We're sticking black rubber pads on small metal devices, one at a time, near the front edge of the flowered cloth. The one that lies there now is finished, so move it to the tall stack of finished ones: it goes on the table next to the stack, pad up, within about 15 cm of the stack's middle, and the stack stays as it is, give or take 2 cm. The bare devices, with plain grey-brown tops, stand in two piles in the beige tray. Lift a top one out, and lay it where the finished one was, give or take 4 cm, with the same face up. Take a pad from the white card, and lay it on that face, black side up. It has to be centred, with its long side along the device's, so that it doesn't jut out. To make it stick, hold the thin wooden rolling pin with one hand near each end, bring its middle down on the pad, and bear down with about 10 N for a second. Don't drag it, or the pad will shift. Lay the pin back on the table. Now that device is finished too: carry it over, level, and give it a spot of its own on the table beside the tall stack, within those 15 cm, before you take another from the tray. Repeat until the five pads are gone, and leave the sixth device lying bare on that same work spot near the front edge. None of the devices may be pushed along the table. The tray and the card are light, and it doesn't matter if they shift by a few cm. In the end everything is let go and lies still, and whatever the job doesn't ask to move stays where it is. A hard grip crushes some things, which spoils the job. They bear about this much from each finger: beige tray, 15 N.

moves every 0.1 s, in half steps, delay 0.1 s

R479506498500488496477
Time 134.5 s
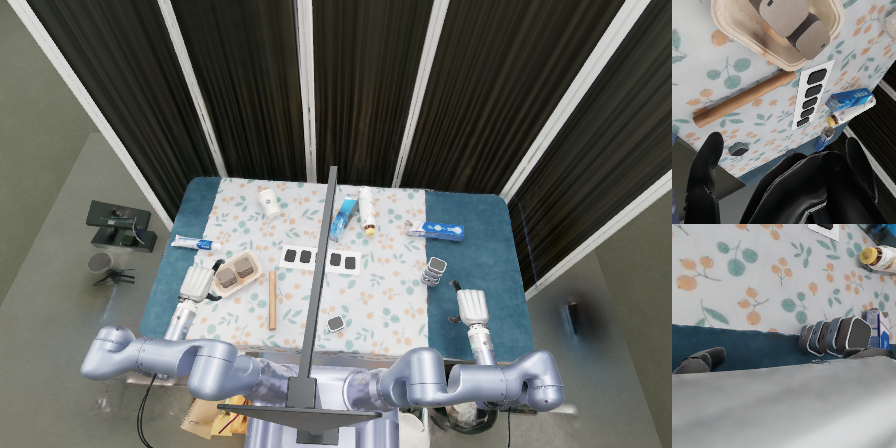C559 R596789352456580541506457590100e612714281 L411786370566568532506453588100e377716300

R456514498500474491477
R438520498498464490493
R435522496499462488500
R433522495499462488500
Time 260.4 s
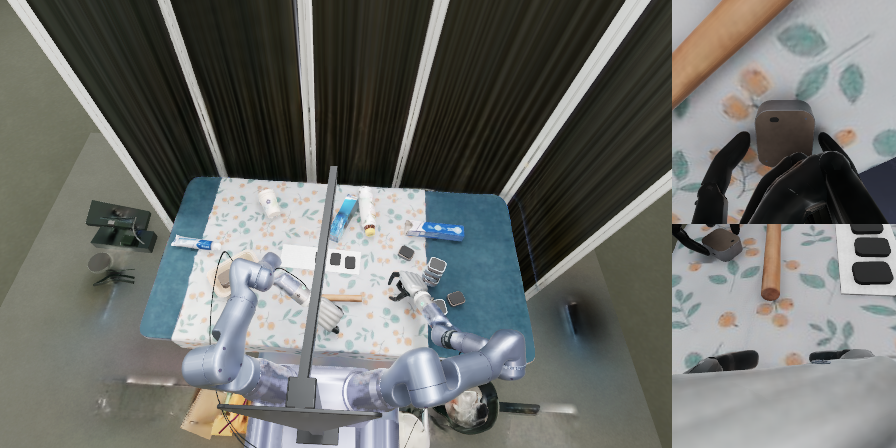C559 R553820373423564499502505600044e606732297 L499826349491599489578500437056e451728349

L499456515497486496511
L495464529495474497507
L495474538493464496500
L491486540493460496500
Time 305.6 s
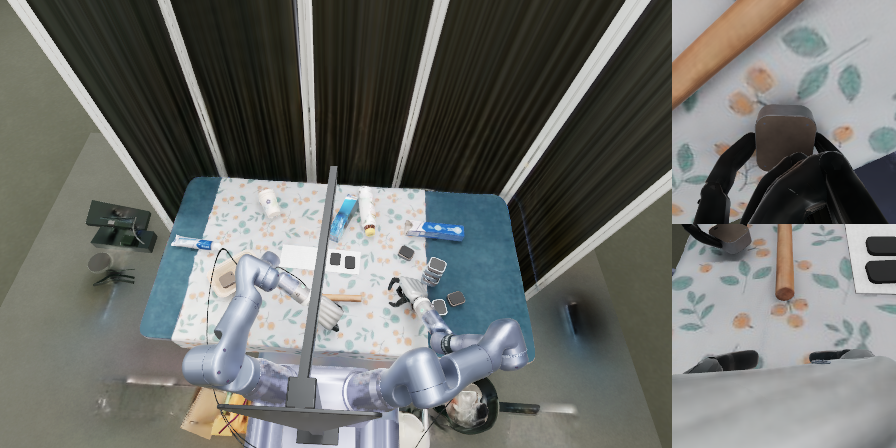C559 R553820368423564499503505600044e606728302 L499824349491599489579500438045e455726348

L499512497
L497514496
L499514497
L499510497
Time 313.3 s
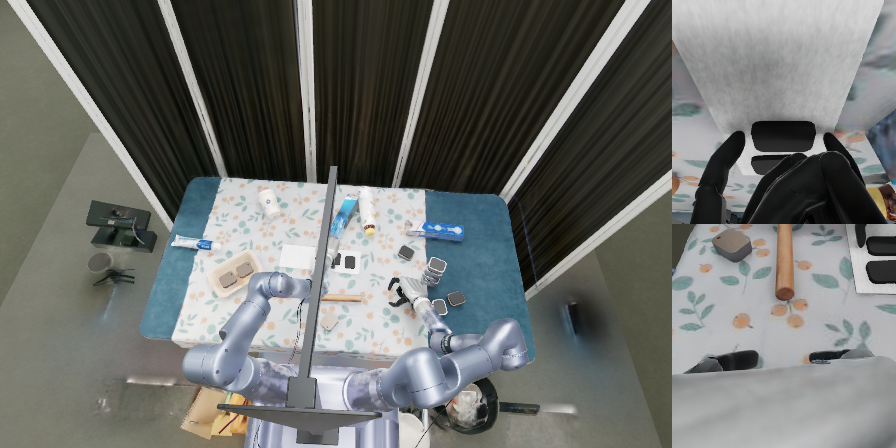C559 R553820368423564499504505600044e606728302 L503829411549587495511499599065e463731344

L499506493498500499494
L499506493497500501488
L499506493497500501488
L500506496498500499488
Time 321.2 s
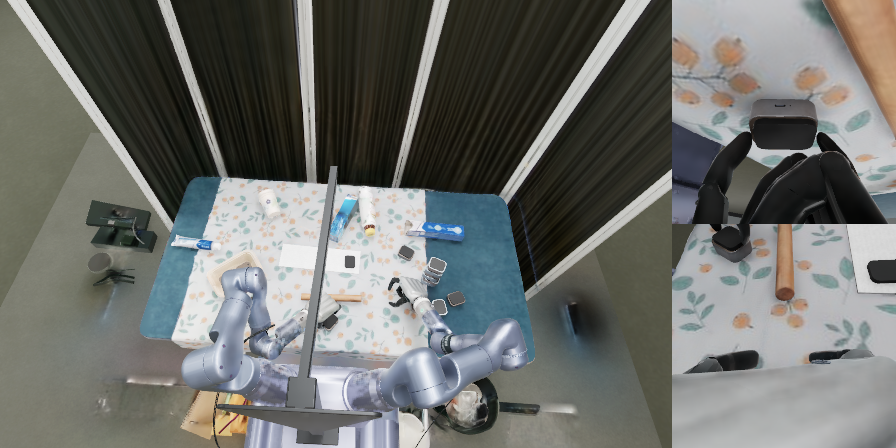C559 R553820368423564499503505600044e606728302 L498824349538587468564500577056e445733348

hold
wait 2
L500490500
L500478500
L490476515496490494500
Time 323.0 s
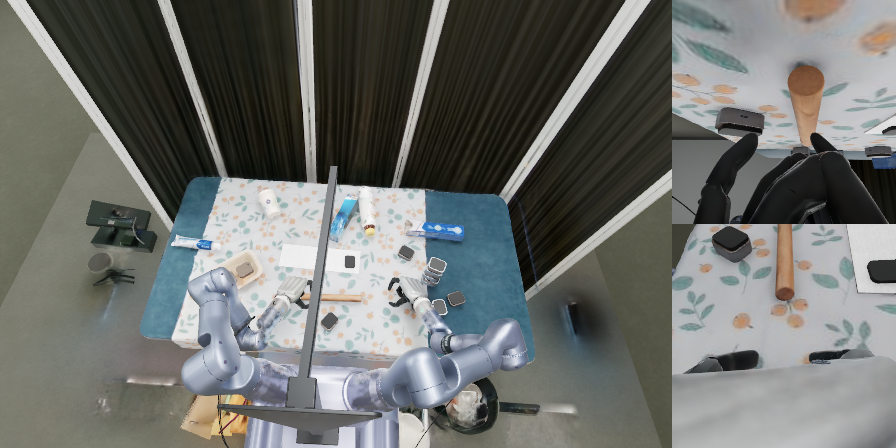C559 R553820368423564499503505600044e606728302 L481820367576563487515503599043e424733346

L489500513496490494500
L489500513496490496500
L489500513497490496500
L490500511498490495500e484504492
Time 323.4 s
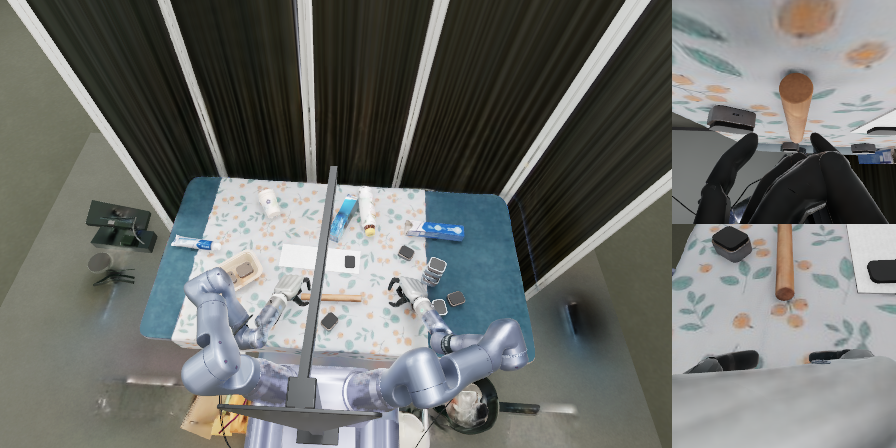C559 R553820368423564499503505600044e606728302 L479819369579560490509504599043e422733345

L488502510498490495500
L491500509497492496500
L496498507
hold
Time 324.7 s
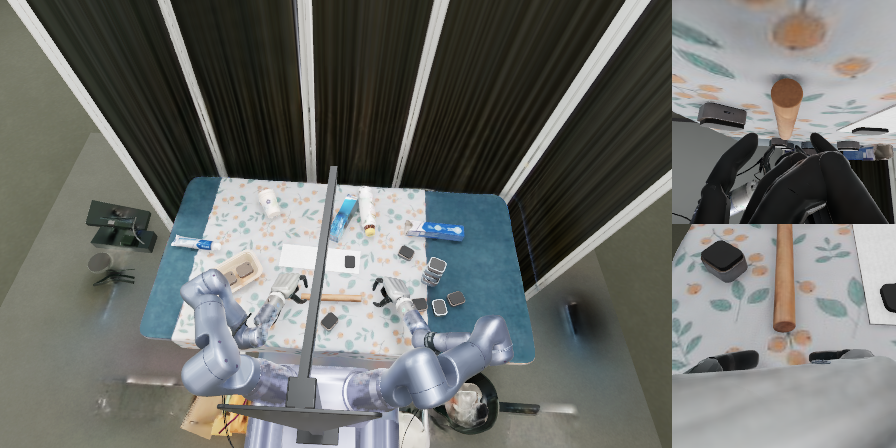C559 R537823369424565499503505600044e600736307 L477819371582558494503506600043e419733344

R445506503 L501522498
R457506505 L500524496
R467508504 L499522497
R476510504 L499522497
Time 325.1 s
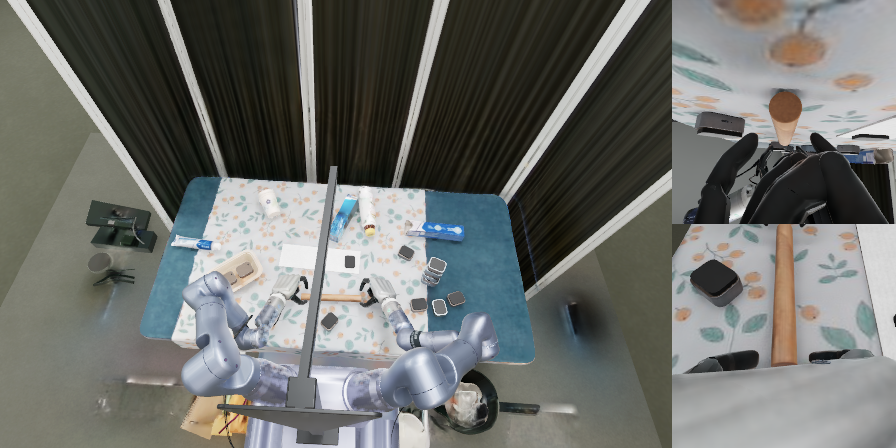C559 R527824369423564499503506600044e595741310 L478823372582558494503506600043e420735343

R479510503 L500520496
R485508504 L499516497
R490504502 L499510497
R496506503 L499512497
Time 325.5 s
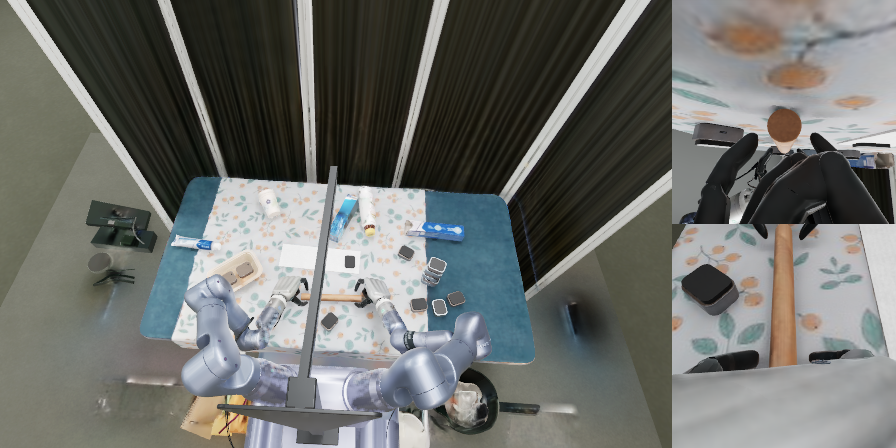C559 R523826370423564499503506600044e592744311 L478826371582558494503506600043e421738342

R499512502 L499514497
R499514502 L499516497
R498514499 L499516497
R499510497 L500510496
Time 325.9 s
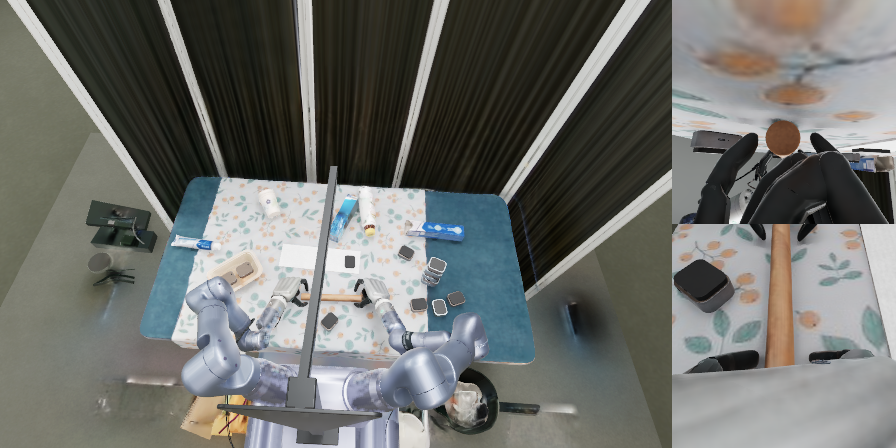C559 R523828370423564499504505600044e591746311 L478829372582558494503506600043e421739341

R499504497500500500493 L499504497500500500493
R499502497500500500493 L499502497500500500493
R500500500500500500485 L499502497500500500485
R500500500500500500485 L499502497500500500485
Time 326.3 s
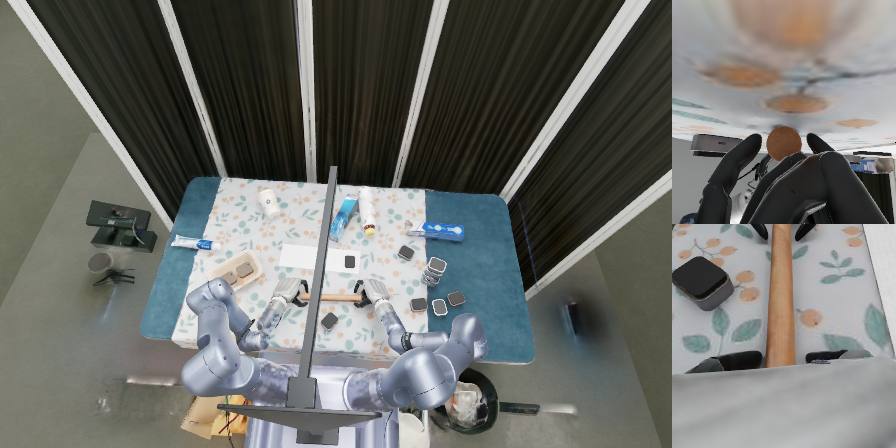C559 R522829370423564499504505600034e591746311 L478829371582558494503506600033e421740341

R500500500500500500485 L498502499500500500485
R500500500500500500488 L498502499500500500488
R500500500500500500493 L498502499500500500493
R500500500500500500493 L498502499500500500493
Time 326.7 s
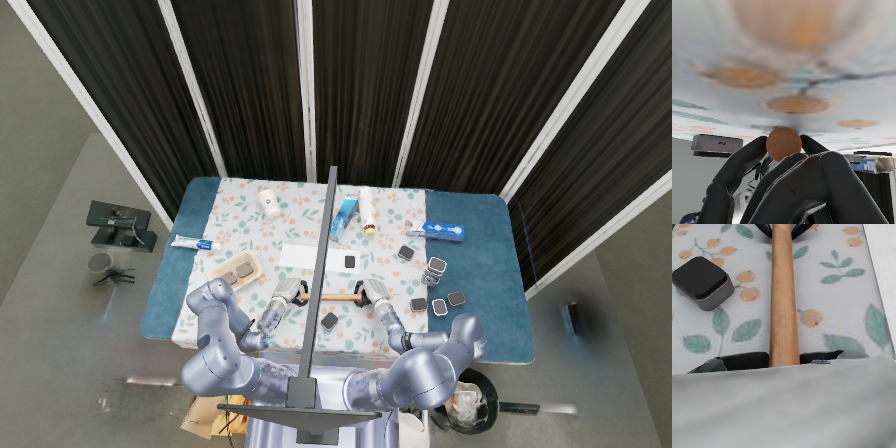C559 R522829370423564499503505600025e591746311 L478829371582557494503506600024e421740341

R500500500500500500493 L498502499500500500493
hold
hold
hold
R500488500500500500480 L498490499500500500480
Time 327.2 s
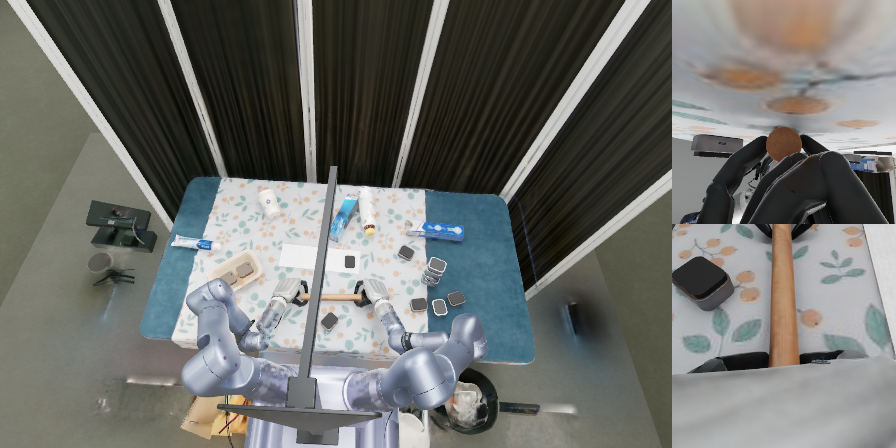C559 R522829370423564499503505600025e591746311 L478829371582557494503505600024e421740341

R502478501 L498478499
R502464501 L499464502
R504456502 L501456503
R503456486 L500454487
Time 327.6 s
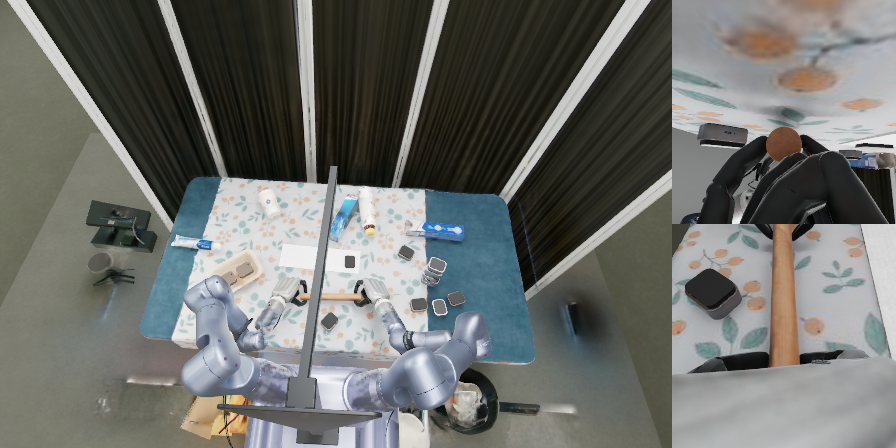C559 R522824369423564498503506600025e593744311 L477825370582557494503506600024e420738342

R502458470 L499456470
R502476452 L498474454
R499490444 L497488447501502498490
R499500439501502498490 L497496443
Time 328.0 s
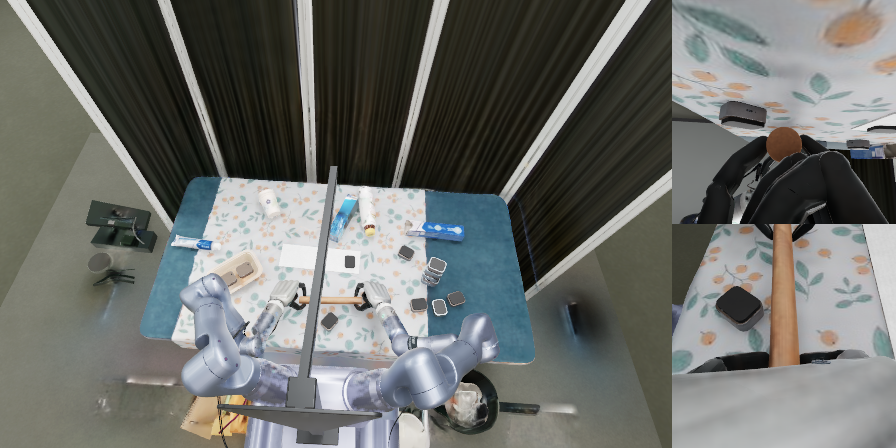C559 R522818361423564499503505600025e596742309 L477819363582557494504506600024e418737342

R498500445 L497496447
R501500467 L499496466
R502504474 L501500476
R502506474500504500490 L501502476
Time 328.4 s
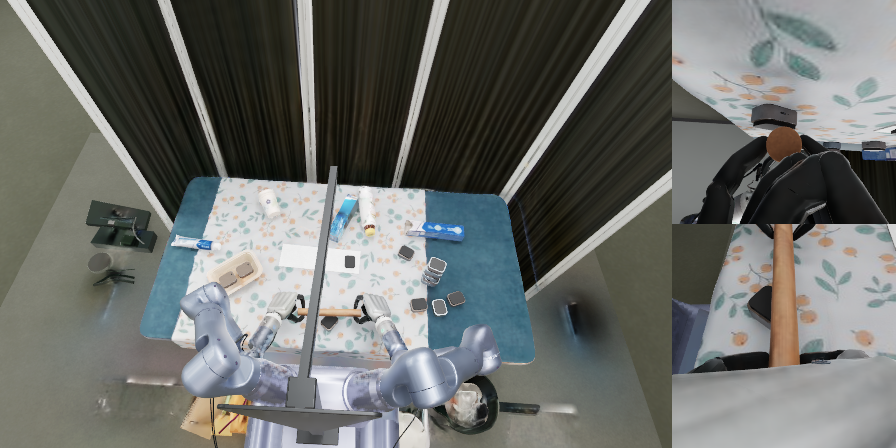C559 R521818352423564499504505600025e596745303 L476819353582557493505506600024e418742338

R503506477 L500504478
R502508492 L501504494
R504512500 L501508503
R504510502 L501508503
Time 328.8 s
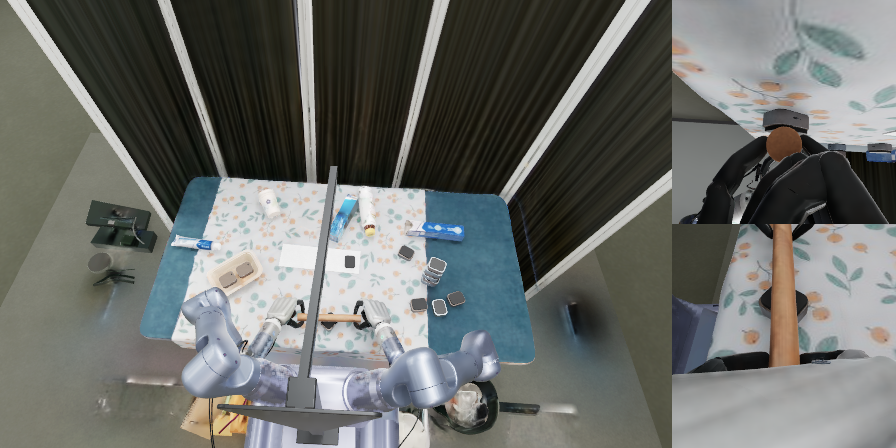C559 R521820348423564500505506600025e596747300 L476820350582557493505506600024e418745336

R504508502 L501504503
R504506502 L501502503
R504506502 L501502503
R504506502 L501502503e489502495
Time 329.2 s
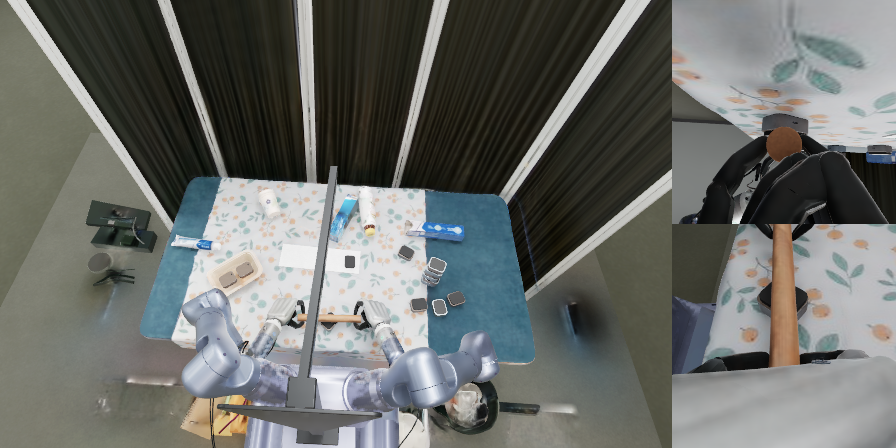C559 R521821348423564500505506600025e596748300 L476822350582557493505506600024e418746335

R504506502 L501502503e489502495
R504506502 L501502503
R504506502 L501504503
R504508497 L501506498
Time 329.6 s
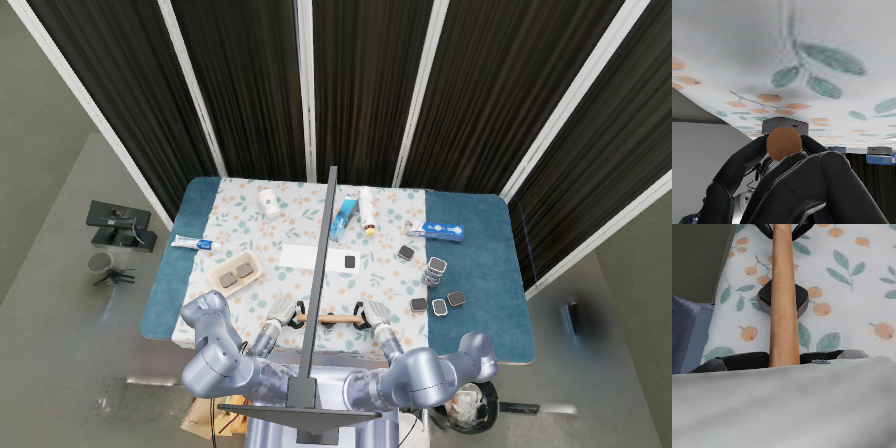C559 R521822348423564500505506600025e595748300 L476823350582557493505506600024e417746334

R504510493 L501506494
R504510491 L502506492
R504508493 L501506494
R504508493 L501506494
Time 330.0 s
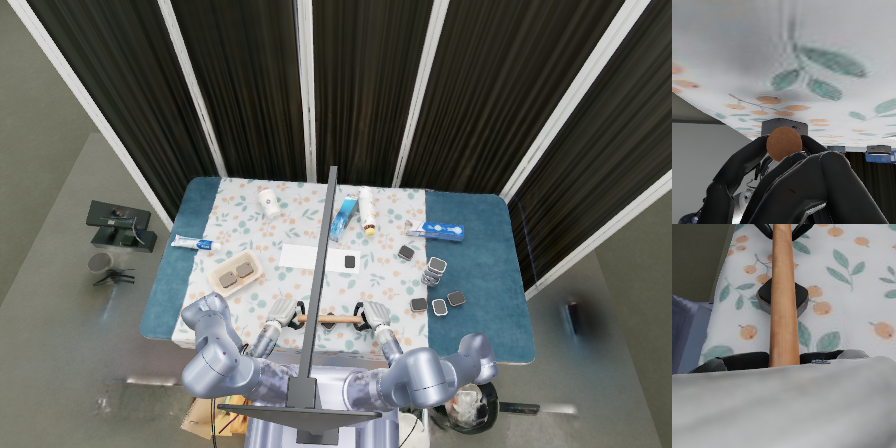C559 R521822348423564501505504600025e595749299 L476823350582557494504504600024e418748333

R504508493 L501506494
R504508493 L501506494
R504508493 L501506494
R503508495 L501506494
R503508495 L501506494
R503508495 L501506494
R503508495 L501506494
R503508495 L501506494
R503508495 L501506494
R503508495 L501506494
R503508495 L501506494
R503508495 L501506494
R503508495 L501506494
R503508495 L501506494
R503508495 L501506494
R503508495 L501506494
R503508495 L501506494
R503508495 L501506494
R503508495 L501506494
R502502501 L500500500
R503498508 L501496507
R503488508 L501486507
R504480504 L502478505
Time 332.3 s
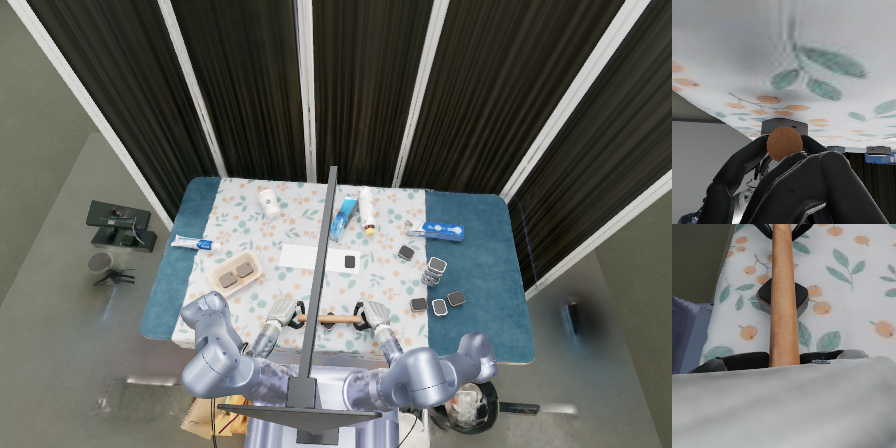C559 R521822348423564500505506600025e595748300 L476823350582557493504506600024e417746334

R505478525 L503476526
R506480546 L503480544
R506486564 L504486563
R507494571 L504492572
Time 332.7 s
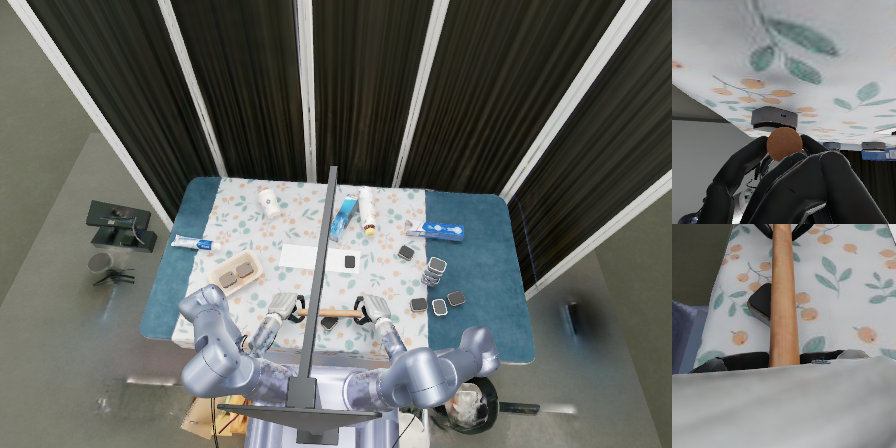C559 R521819353423564500505506600025e596745304 L476820355582557493504506600024e417742338

R509502572 L506502572
R507508562 L506508564
R504508545 L504506545
R504516529 L502514528
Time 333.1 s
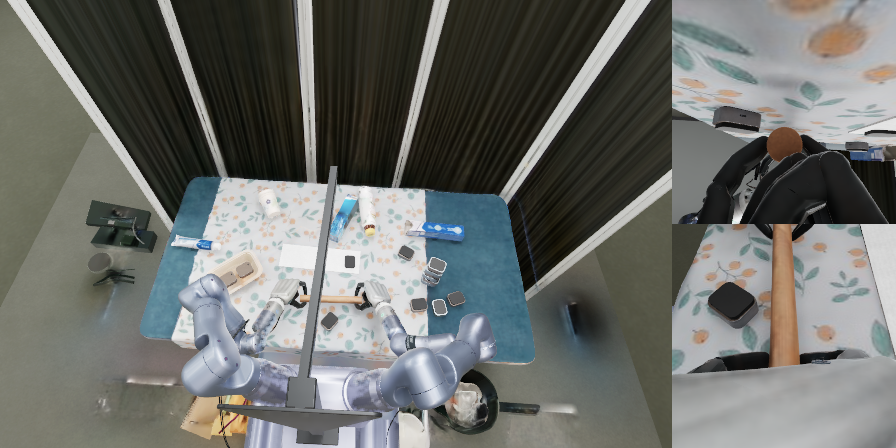C559 R522820365423564500505506600025e594743310 L477821367582557493504506600024e418736342

R502524519 L500522518
R503522513 L501522512
R504516511 L502516510
R503514508 L501514507
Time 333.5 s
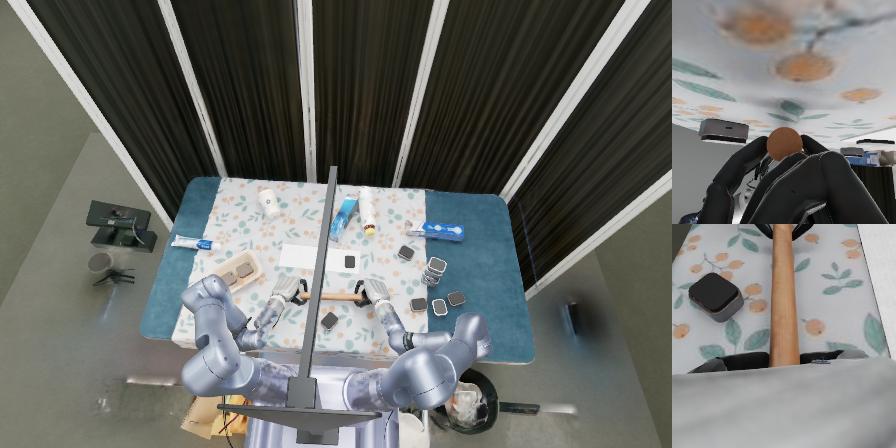C559 R522824368423564500505506600025e592744311 L478825371582557493504506600024e419737342

R502512505 L500512504
R501512503 L499512502
R501512503 L499512502
R501510503 L499510502
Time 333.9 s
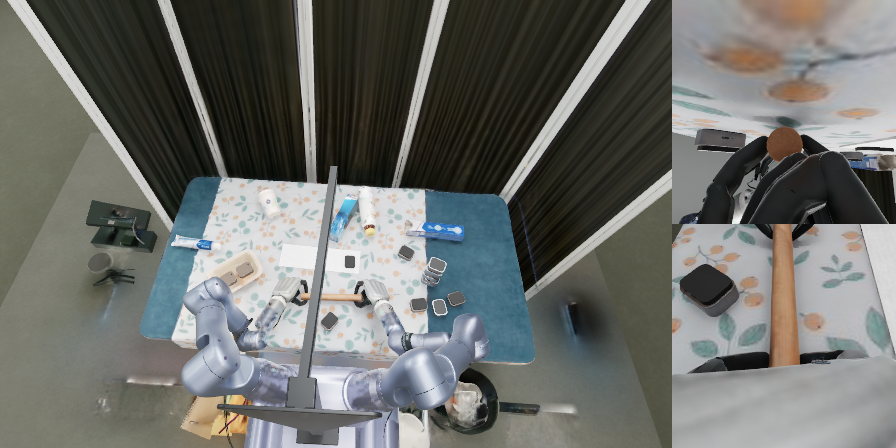C559 R522827369423564500505506600025e591746311 L478828371582557493504506600024e420739341

R503508504 L501508503
R503504504503500499530 L501504503500502500530
R503500504503500499530 L500500500500502500530
R501500503501500498520 L500500500500500500521
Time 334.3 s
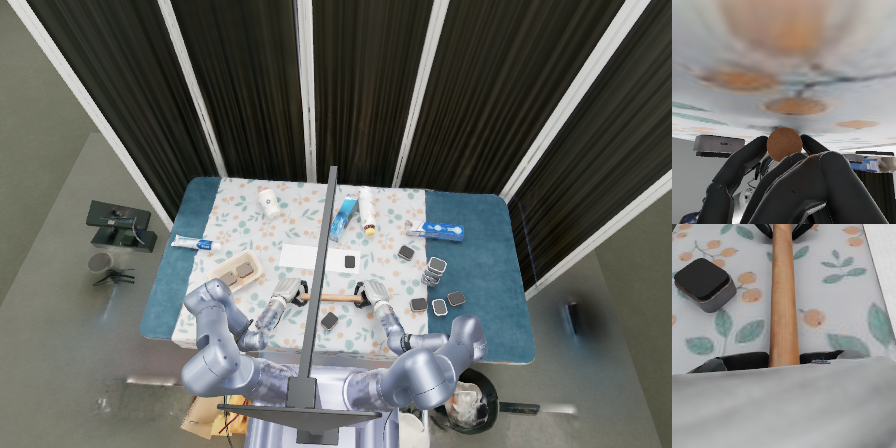C559 R523829369423564501505506600033e591747311 L477830371582557493505506600031e420740340

R497498501500500500506 L501498503500500500509
R497496501 L503498504500500500508
R496496503 L503498504500500500507
R496496503 L503498504500500500507e493502496
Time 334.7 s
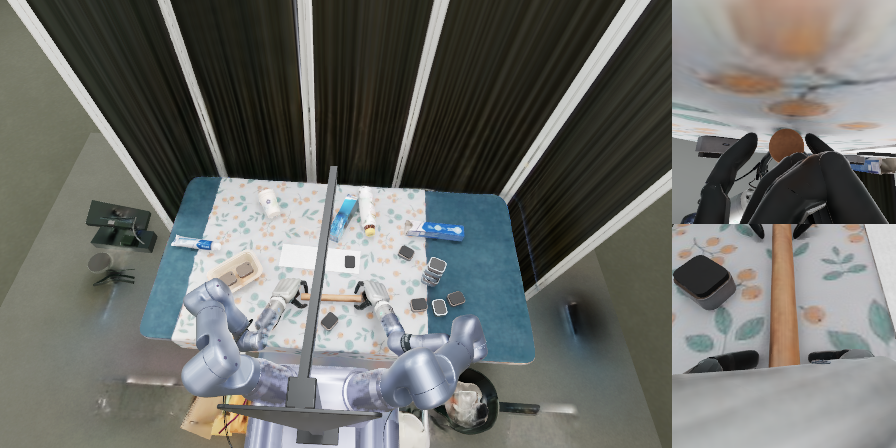C559 R523829369423564501506506600043e590747310 L477830371582557492505506600039e420740340

L503498504500500500507e494502495
L503498504501498498507
L501498503501500498507
L501498503500500500507
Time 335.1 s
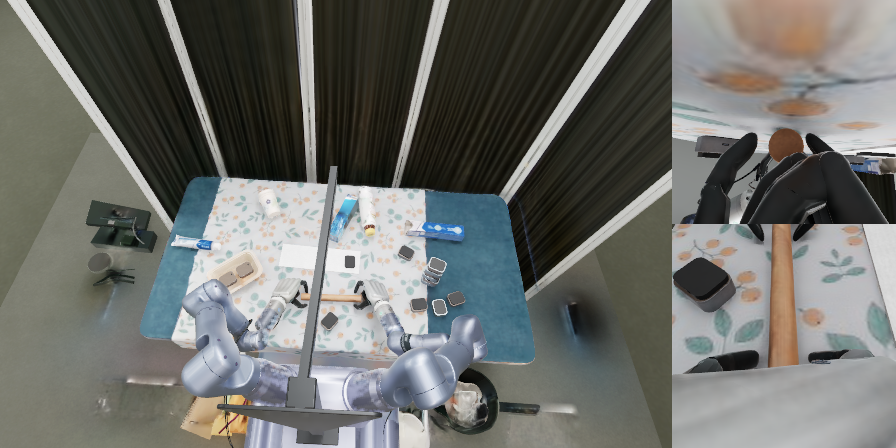C559 R522829369423564501506506600043e590747311 L477830371582557493505506600040e419740340

L503498504500500500507
L503498504500500500506
L503498504500500500506
L503498504500500500506
L503498504500500500506
L503498504501500498506
L503498504501500498506
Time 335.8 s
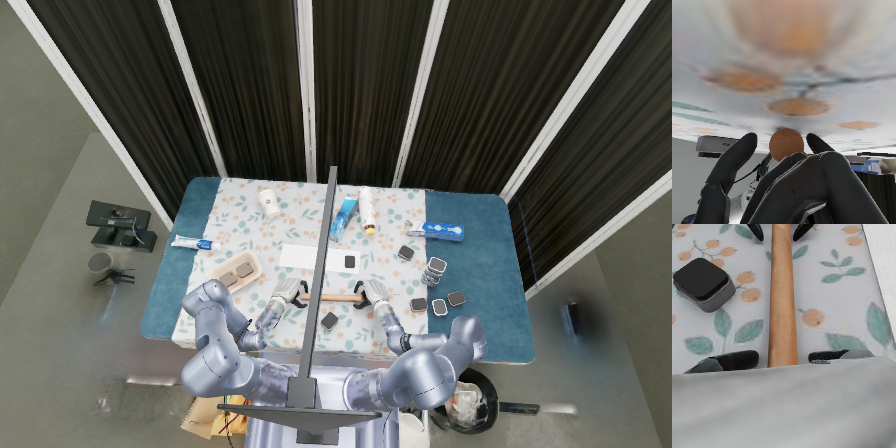C559 R522829369423564501506506600043e590747311 L477830371582557492505506600041e419740340

L501500503500500500506
L501500503500500500505
L501500503500500500505
L501488503500500500505
L501476503500500500505
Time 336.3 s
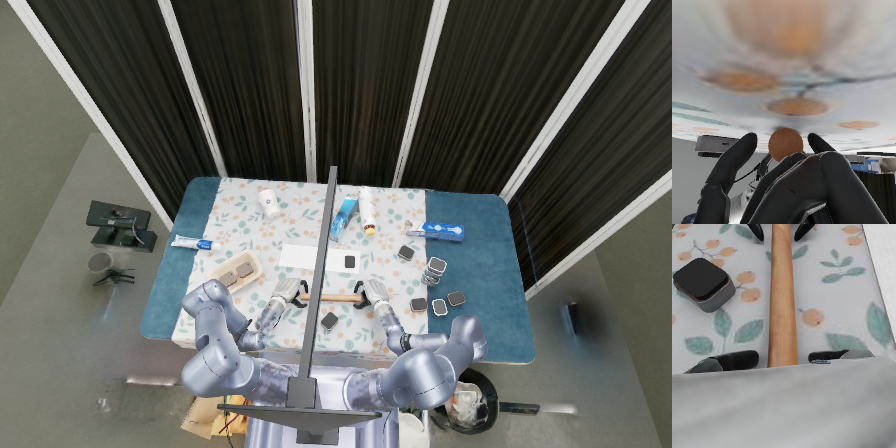C559 R522829369423564501506506600043e591747311 L477829371581557492505506600042e418740340

R500488500 L492464512501496503513
R500478500 L482460518502492505513
R497466496504494497523 L463464529501488512508
R491460491504488491523 L451472531499486515500
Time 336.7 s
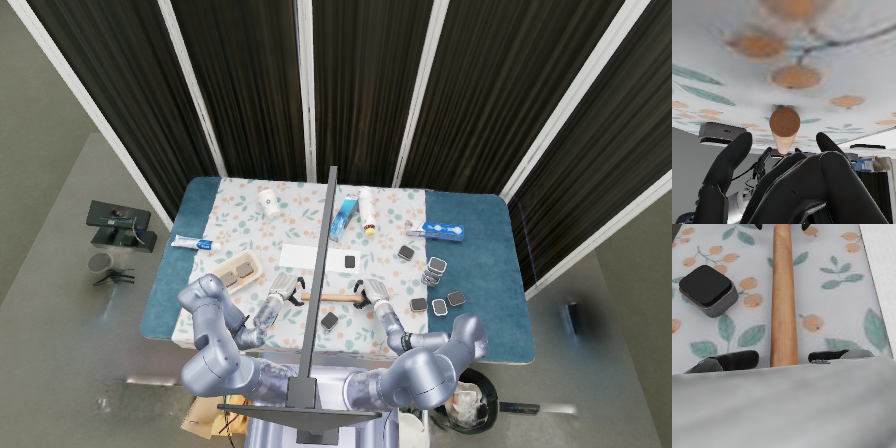C559 R522826369424564500505505600048e591745312 L473824372579561494502507600053e417735342

R481468484507478486512 L444476535499486515500
R475480478509472482505 L444480535499486515500
R472492475510470480500 L444482535501484516500
R471496477510470480500 L447484534499484515500
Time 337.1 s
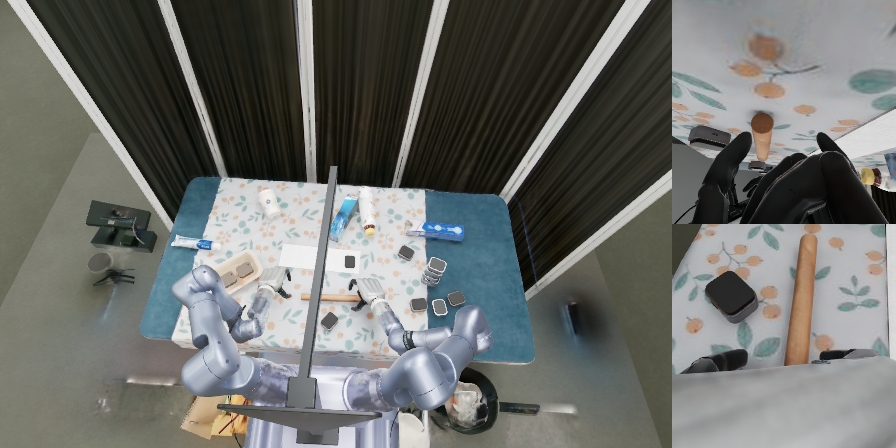C559 R518820366432573492488500599063e592741315 L461821378571571501490508599054e415727345

R472500475511470479500 L447484534498486517500
R471500477512470481500 L445482533498486517500
R471500474510470480500 L446484531499484515500
R469500473510470480500 L446484531501484516500
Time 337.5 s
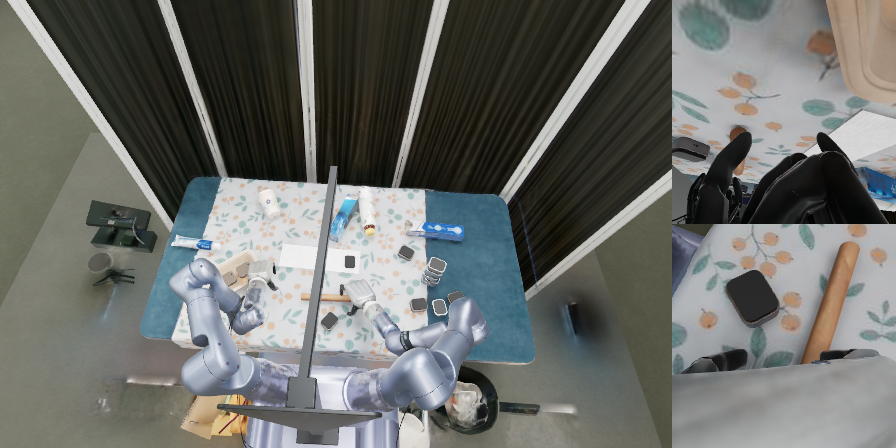C559 R512820361447583485466495594063e589739321 L448819384560580507478508597054e415721347

R469500473509470482500 L447484534500486518500
R471502472510470480500 L444482535498486517500
R471502472510470480500 L445482533499486515500e496480503
R472502470508470479500 L445484533501486516500e499486502
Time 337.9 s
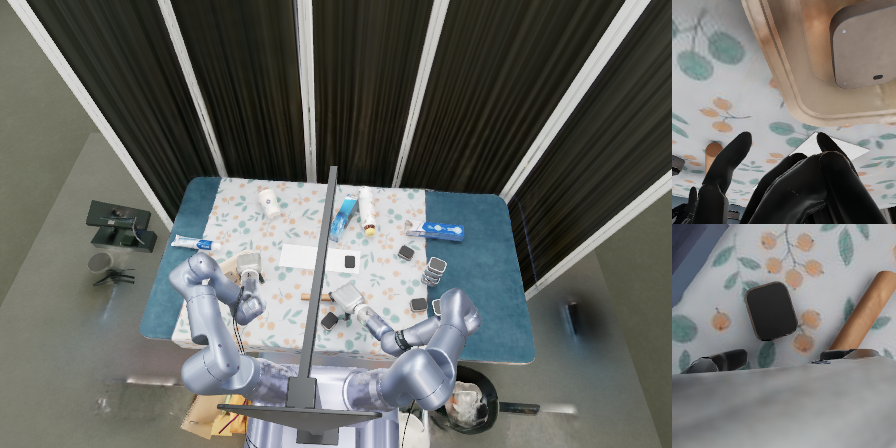C559 R506820356464592483446494584063e584736326 L435816390547587511468506594054e416717348

R475504474509472482500 L449488530500484513500
R476508477507476486500 L458488526500488513500
R482508482506482487500 L471490521500492509500
R487514487503488490500 L478494518501492507500
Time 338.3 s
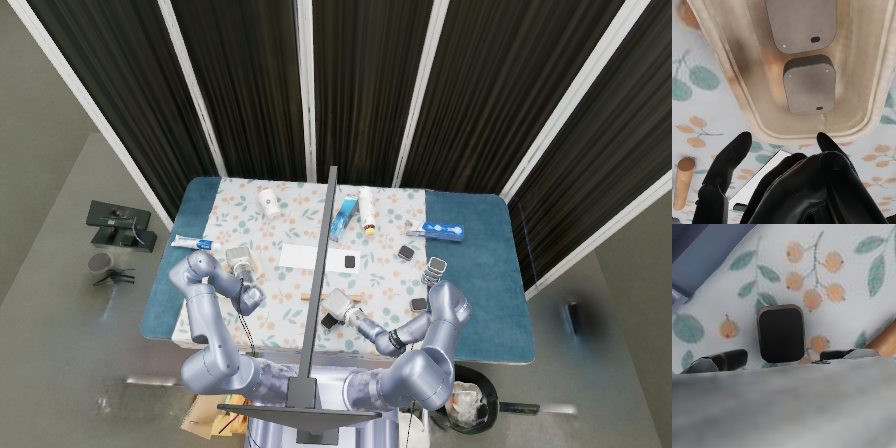C559 R501820351479596483430497572063e578735331 L424815394536592514458503591054e416715348

R490520488501490494500 L480496517501494507500
R494522490503490495500 L488498514500496504500
R494518490503492495500 L492498512501496503500
R495512493502494496500 L497498510
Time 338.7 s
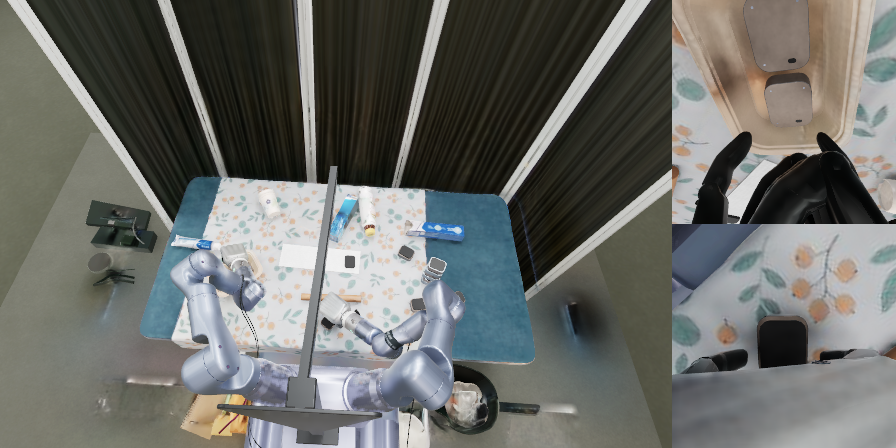C559 R499824350485598484425499567063e575736332 L419814397531594515454501589054e417715349

R497512496 L504500506
R501514498 L506504505
R500516496 L507506504
R500516496 L505506503
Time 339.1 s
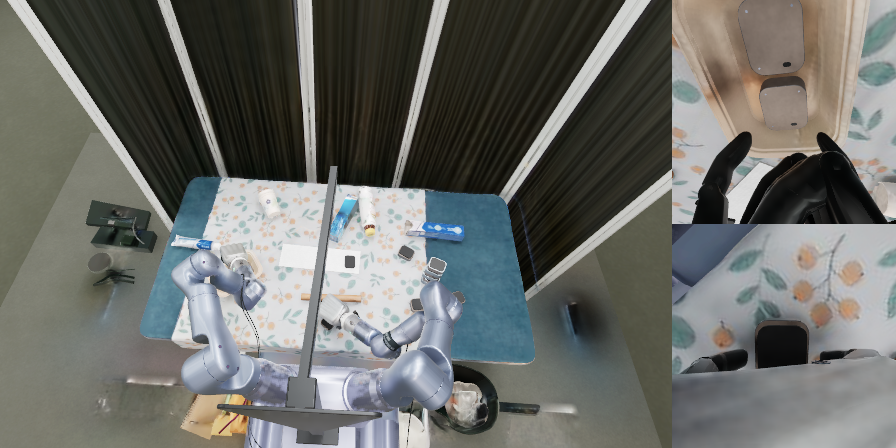C559 R499826350486598485424499565063e574738332 L418815397530594515453500588054e418716349

R500512496 L505504503
R501506498498500499495 L505500503
R501502498498500499495 L504498504
R499500497500500500491 L504498504
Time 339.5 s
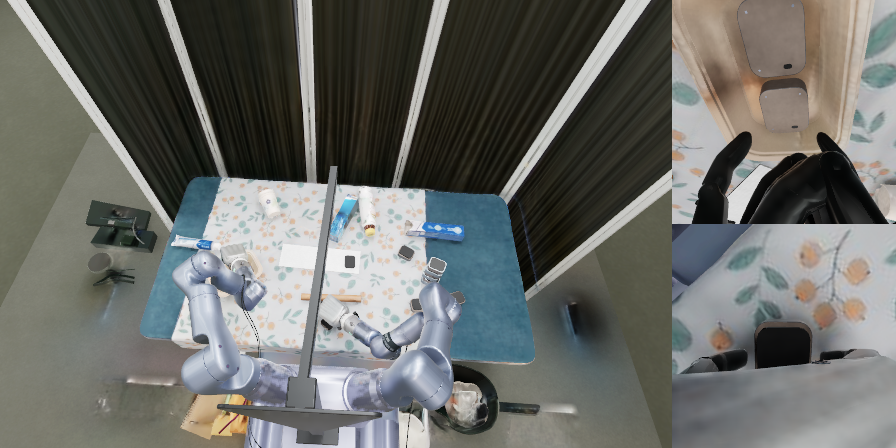C559 R499828349487598485424500565063e573739332 L419816397530594515453501588054e418716349

R501500498500500500491 L503498504
R501502498499500502491 L503498504
R501502498499500502491 L504498502
R502502501500500500491
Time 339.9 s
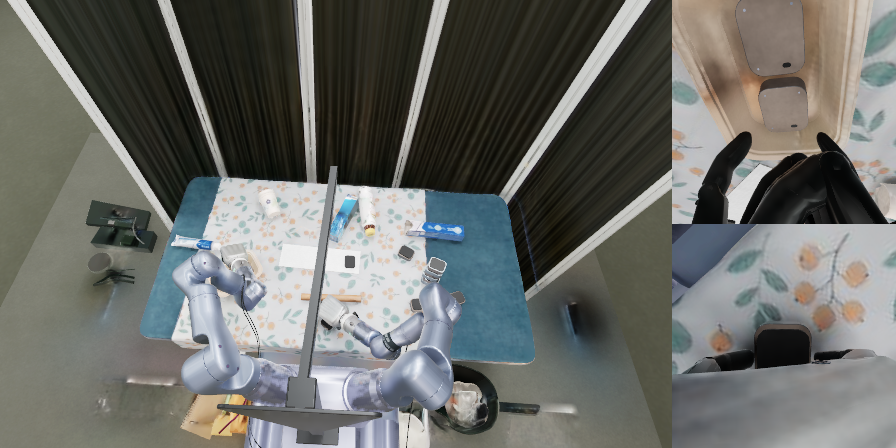C559 R499828349486598484424500565050e573739332 L419816398530594516453500588054e418716349

R500500500500500500491
R500500500500500500491
R500500500500500500495
R500500500500500500495
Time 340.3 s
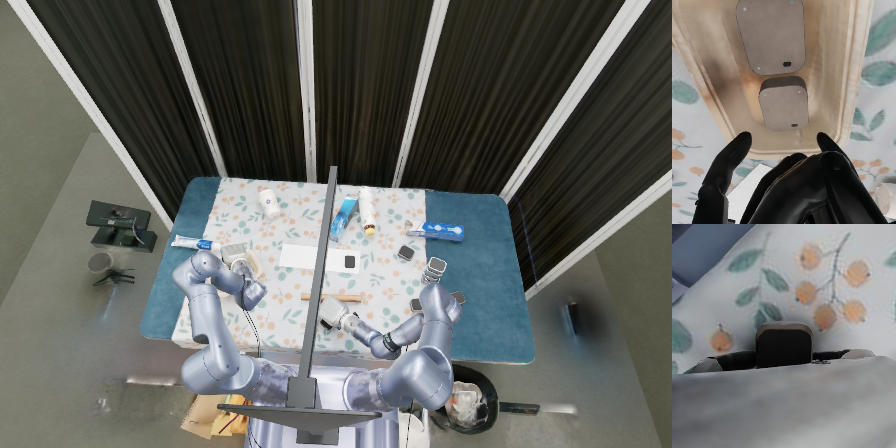C559 R499828349486598484424500565046e574739332 L419816398531594516453500588054e418716349

R500500500500500500495
R500500500500500500505
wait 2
R500488500500500500490
R500478500
R514474507500508500490
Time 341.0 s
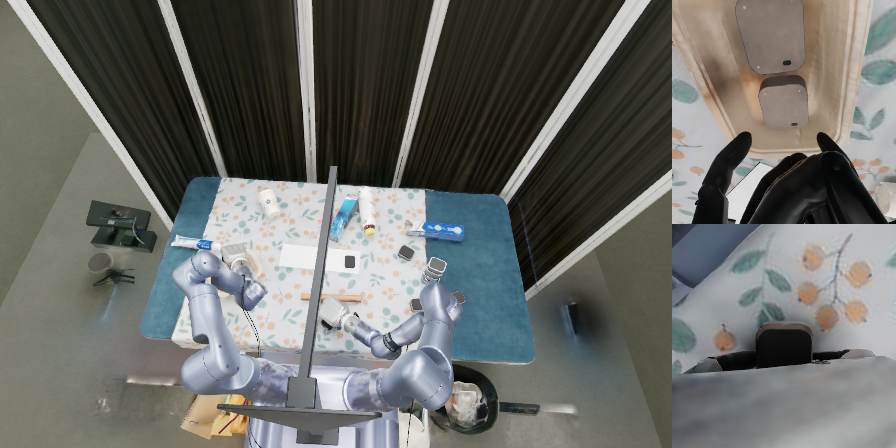C559 R499827349487598484424500565046e574738332 L419816398531594516453500589054e418716349

R533478510500514500490
R552488513500520500490
R563494514502522501490
R564496514502524501490
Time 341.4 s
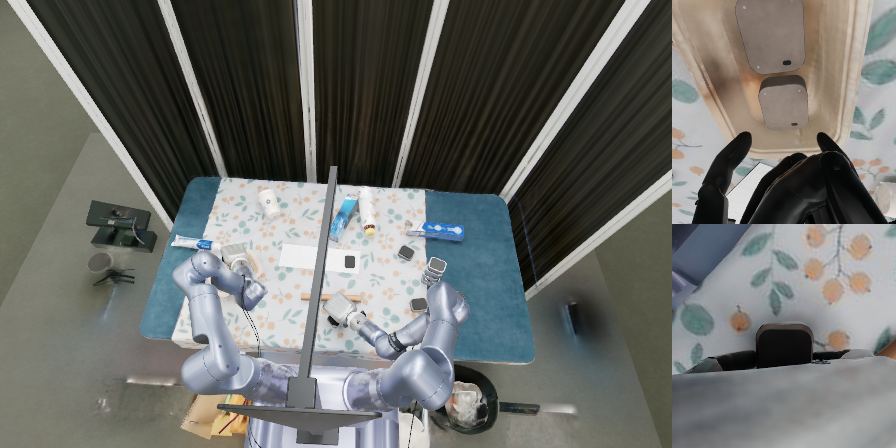C559 R507823351485598485431500573046e578736331 L419816398531594516453500589054e418716349

R564496514500524500490
R564498514500524500490
R566498515500524500490
R564498514502524501490
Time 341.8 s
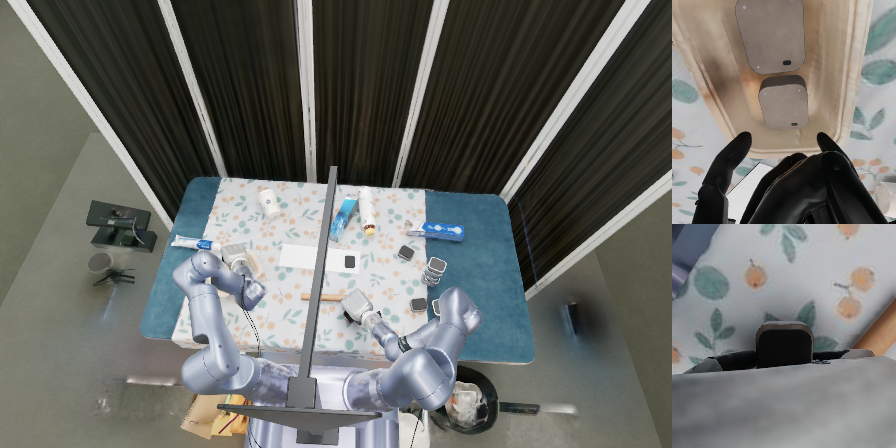C559 R521823353483598488445501584046e585735326 L419816398531594516453500589054e418716349

R563498516502524501490
R562498520500524500490
R563498527500526500490
R558498536502526501490
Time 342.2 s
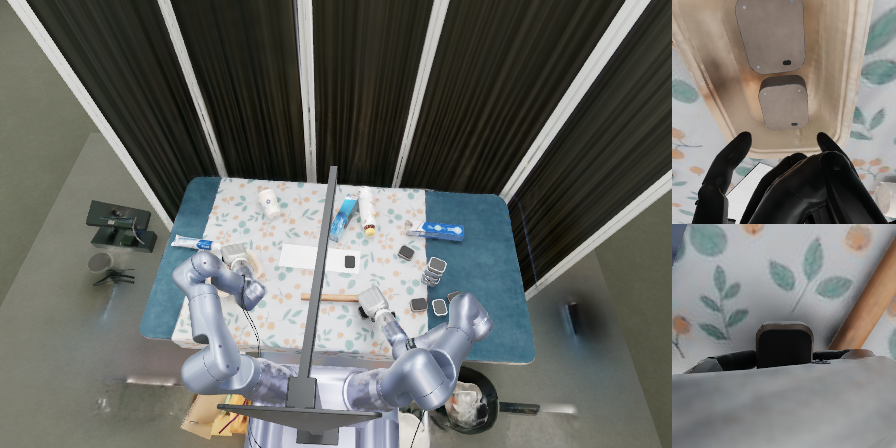C559 R534823357481598491460501592046e591734322 L419816398531594516453500589054e418716349

R555498541502526501490
R550498547500526500490
R546498552501526498490
R535498556502526501490
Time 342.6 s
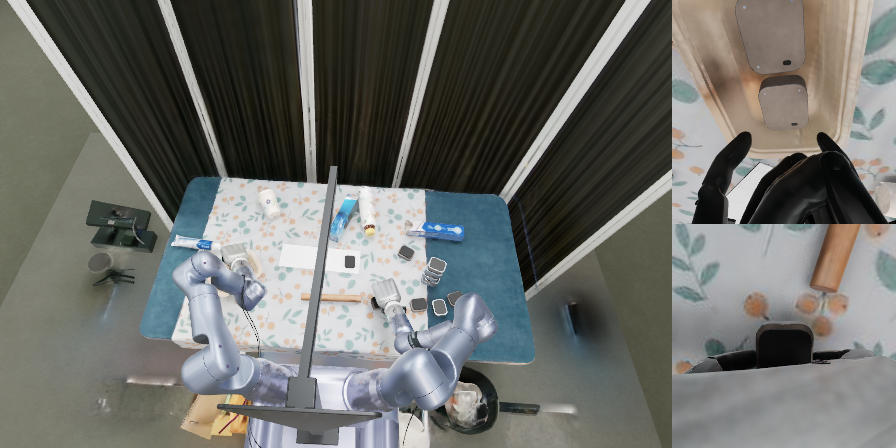C559 R545823365480598495478501598046e592733321 L419816398531594516453500589054e418716349

R530496560502524501490
R528498561500524500490
R526498560500524500490
R527500558501524503490
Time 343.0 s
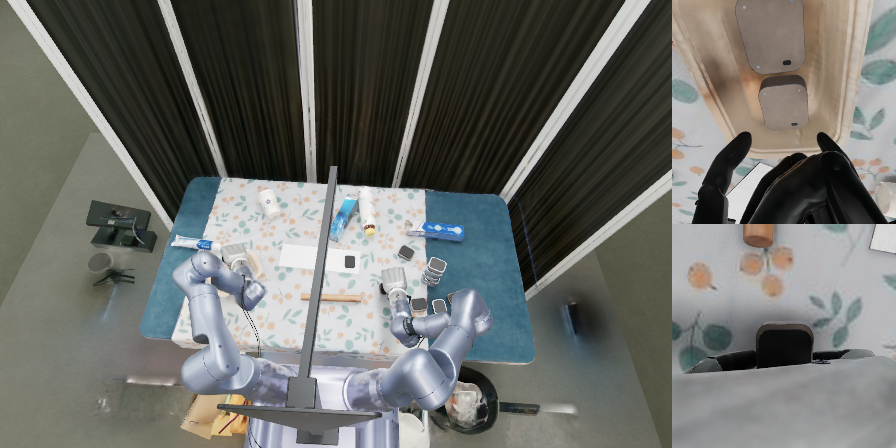C559 R552823377480598499496500600046e590732324 L419816398531594516453500589054e418716349

R527500558501522503490
R524500555500522500490
R518500549500518500490
R512502538499514502490
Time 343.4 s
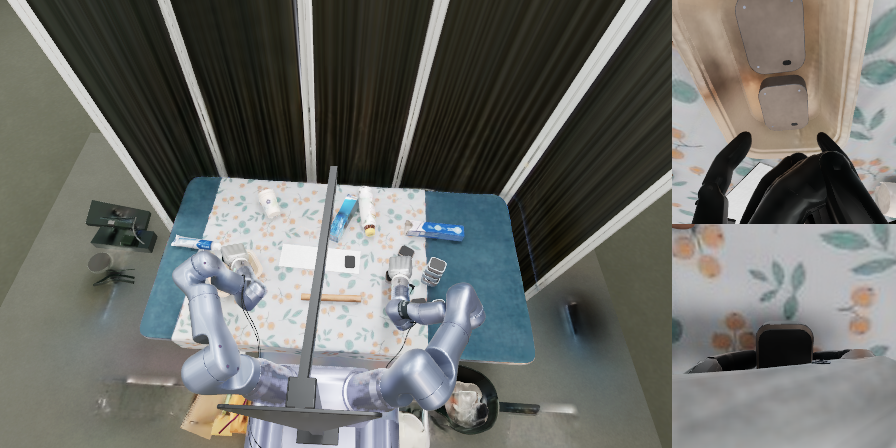C559 R558823389480598503513500599046e586732327 L419816398531594516453500589054e418716349

R511506528500510500490
R507508521500508500490
R504510518500508500490
R504506518502506501490
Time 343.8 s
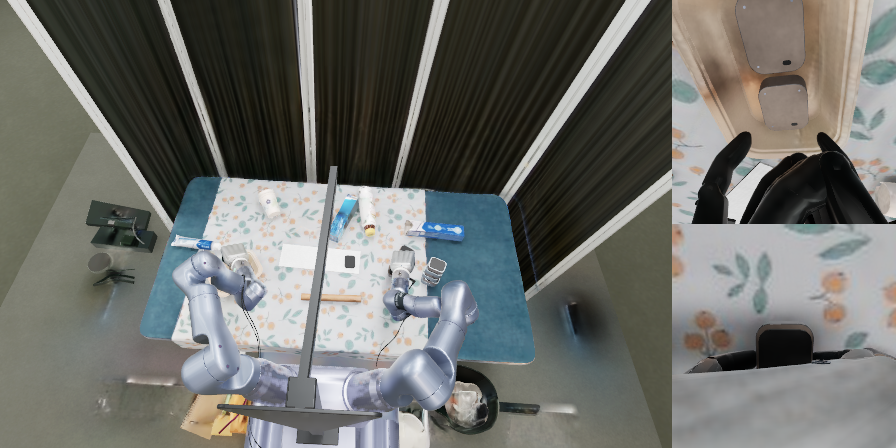C559 R561824394480598504521500598046e583732329 L419816398531594516454500589054e418716349

R499504511
R498506504
R495512502
R497514501
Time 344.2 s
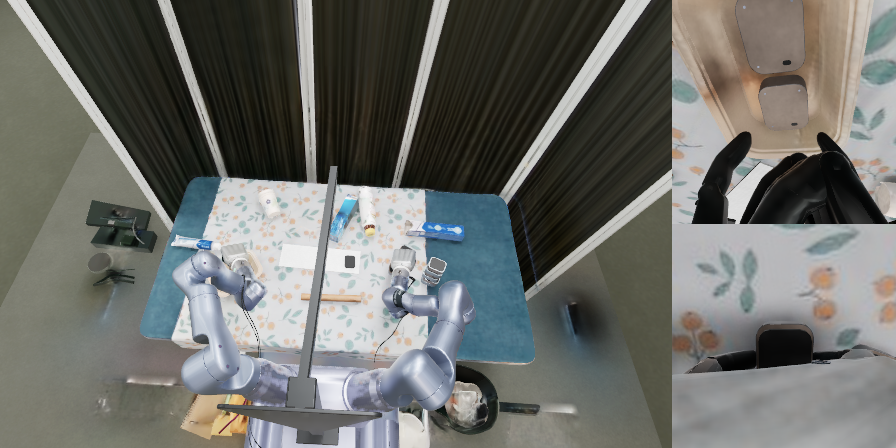C559 R562825396480598505522500597046e582734330 L419816398531594516453500589054e418716349

R498516499
R498510499500500500521
R498504499499500502521
R500500500500500500511
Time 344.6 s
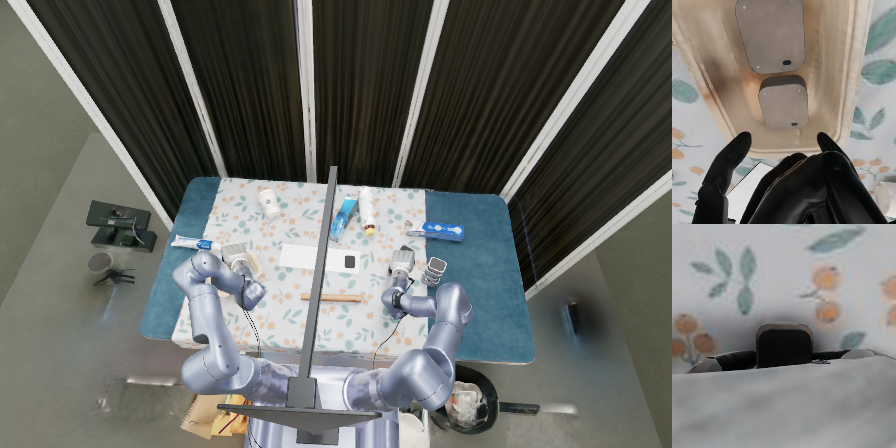C559 R562828396480598505522500597051e581735329 L419816398531594516454500589054e418716349

R500500500500500500505
hold
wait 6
R500492500
R500484500
